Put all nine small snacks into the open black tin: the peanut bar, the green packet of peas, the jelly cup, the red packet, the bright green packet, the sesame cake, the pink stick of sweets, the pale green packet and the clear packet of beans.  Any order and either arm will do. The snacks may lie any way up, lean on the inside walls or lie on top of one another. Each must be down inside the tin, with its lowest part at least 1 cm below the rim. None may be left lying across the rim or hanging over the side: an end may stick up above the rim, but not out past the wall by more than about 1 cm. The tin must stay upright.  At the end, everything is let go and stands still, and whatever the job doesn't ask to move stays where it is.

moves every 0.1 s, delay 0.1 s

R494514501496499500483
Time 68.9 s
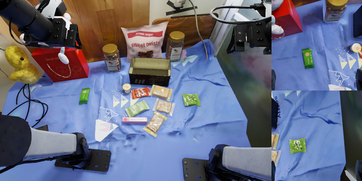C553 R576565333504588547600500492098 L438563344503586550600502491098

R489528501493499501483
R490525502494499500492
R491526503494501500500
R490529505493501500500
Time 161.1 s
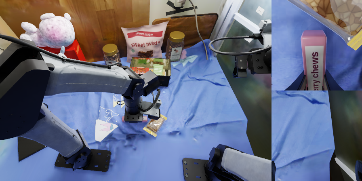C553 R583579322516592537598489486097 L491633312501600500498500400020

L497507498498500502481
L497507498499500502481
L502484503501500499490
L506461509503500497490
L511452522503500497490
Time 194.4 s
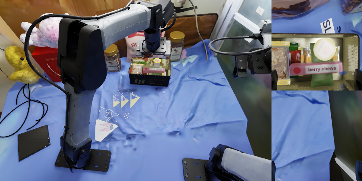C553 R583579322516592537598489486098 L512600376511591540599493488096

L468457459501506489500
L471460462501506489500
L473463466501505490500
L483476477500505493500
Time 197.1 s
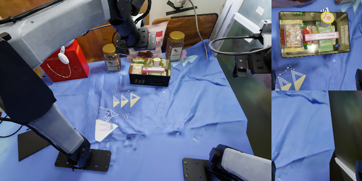C553 R583579322516592537598489486098 L499582359526587541596480482098

hold
hold
hold
hold
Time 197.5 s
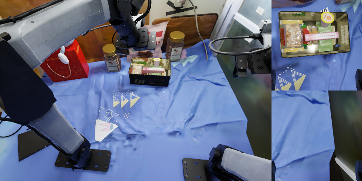C553 R583579322516592537598489486098 L499582359526587541596480482098

hold
hold
hold
hold
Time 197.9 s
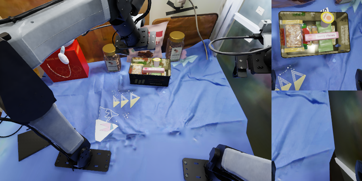C553 R583579322516592537598489486098 L499582359526587541596480482098

done
